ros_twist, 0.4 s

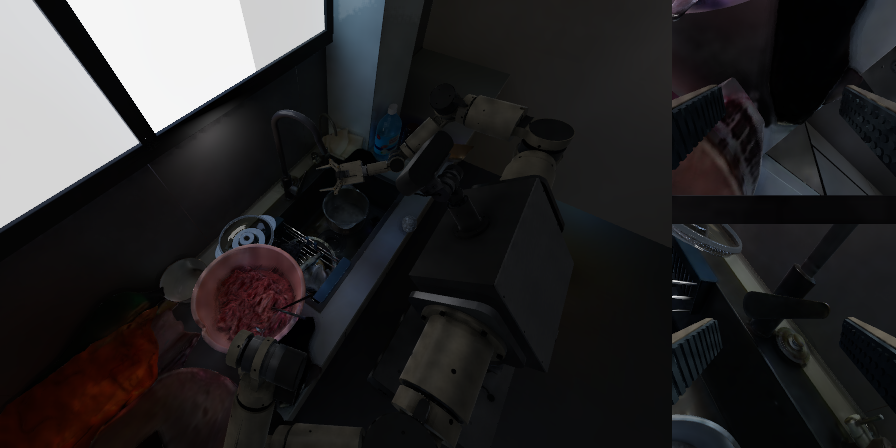R 621 -156 311, 79 53 -29, 59 -55 59, 76. L 305 449 326, 0 1 -100, -70 -71 -1, 76. Camera 130 418 1132, 32 -45 -84, -82 -58 0

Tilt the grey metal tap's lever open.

right_twist: {linear: {x: 0.032, y: 0.005, z: 0.017}, angular: {x: 0.00, y: 0.00, z: -0.02}}
right_gripper: {position: 0.076}
left_twist: {linear: {x: 0.000, y: 0.000, z: 0.000}, angular: {x: 0.00, y: 0.00, z: 0.00}}
left_gripper: {position: 0.076}
